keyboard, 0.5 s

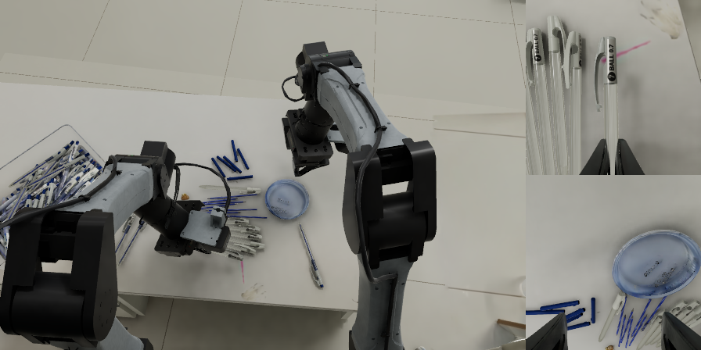R 65 742 426, -22 97 -6, 20 -1 -98, 60. L -109 795 261, 48 86 -18, -28 -4 -96, 7. Camera 839, 0 89 46, 100 0 0

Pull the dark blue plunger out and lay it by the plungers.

L> d9 f13 s5 e1 l1 x7
